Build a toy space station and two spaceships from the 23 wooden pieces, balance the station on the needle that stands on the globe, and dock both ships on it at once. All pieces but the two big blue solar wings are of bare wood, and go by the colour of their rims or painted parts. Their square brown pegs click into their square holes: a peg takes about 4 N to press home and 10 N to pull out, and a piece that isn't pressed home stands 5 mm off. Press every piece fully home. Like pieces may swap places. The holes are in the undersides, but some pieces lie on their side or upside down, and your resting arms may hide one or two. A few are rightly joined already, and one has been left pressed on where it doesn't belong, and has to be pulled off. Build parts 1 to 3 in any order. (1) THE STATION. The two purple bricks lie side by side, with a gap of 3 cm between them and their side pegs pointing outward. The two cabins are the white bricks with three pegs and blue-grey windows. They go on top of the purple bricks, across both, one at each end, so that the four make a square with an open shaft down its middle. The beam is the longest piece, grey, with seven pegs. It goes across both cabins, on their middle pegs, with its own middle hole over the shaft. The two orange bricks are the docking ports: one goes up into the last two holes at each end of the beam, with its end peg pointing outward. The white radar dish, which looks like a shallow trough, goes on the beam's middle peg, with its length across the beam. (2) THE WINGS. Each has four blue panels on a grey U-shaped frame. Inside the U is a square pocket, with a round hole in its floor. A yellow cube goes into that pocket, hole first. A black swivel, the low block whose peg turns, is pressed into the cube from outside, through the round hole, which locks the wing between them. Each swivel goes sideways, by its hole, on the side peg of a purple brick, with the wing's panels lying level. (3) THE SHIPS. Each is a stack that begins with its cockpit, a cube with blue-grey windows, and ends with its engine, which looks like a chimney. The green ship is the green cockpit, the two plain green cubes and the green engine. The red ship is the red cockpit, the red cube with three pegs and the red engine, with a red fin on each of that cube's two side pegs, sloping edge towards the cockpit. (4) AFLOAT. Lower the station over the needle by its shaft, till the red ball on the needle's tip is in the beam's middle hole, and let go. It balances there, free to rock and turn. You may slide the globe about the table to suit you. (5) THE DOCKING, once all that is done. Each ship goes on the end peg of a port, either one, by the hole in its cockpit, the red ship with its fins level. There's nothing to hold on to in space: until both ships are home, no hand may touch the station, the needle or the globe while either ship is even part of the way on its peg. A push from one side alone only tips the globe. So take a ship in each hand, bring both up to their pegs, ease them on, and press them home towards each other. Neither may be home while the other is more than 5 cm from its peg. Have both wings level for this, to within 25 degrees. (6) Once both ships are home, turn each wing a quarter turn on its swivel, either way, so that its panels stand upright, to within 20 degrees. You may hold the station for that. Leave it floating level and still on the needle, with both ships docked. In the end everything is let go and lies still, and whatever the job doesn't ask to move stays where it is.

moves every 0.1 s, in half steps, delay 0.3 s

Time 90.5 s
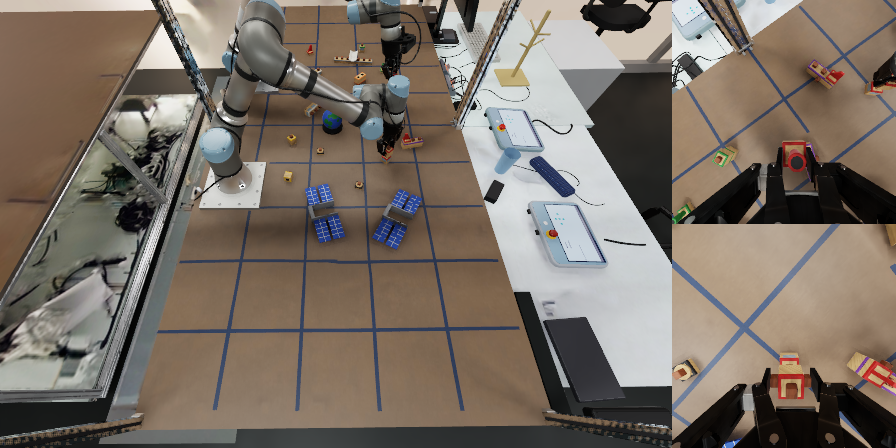C560 R554732473501600499572500569054 L563697544520597487442501419031

hold
R500500500
hold
R500498500
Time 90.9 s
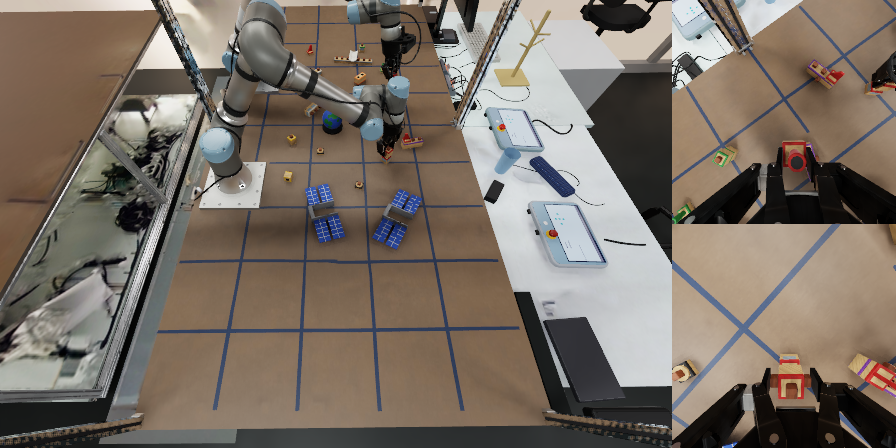C560 R554733473501600499572500569054 L563697544520597487442501419031

R498496499
R498496499
R498488499
R498480499
R498482499
R502480501
R503484499
R502488501
R502490501
R502490501
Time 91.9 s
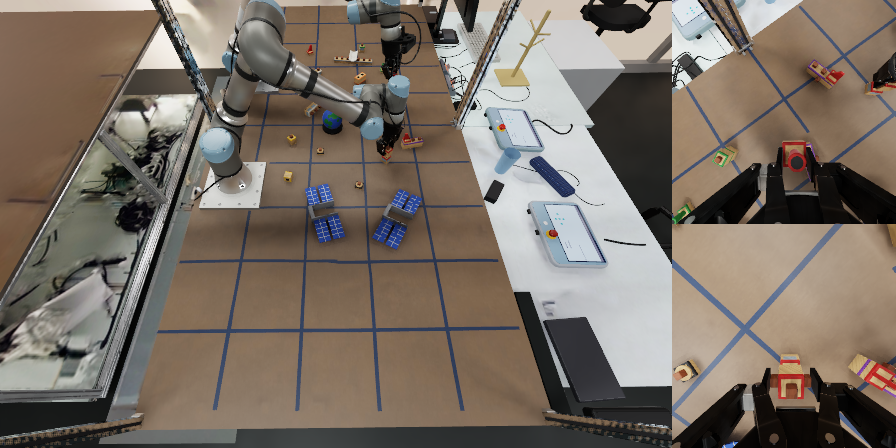C560 R554732473500600499572501569054 L563697544520597487442501419031

R503490499
R503492499
R503496499
hold
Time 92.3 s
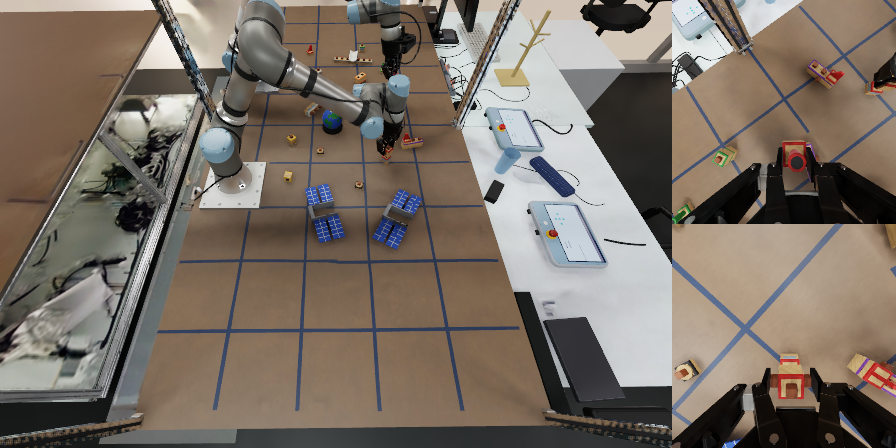C560 R554731473500600499572500569054 L563697544520597487442501419031

hold
hold
hold
R498504499
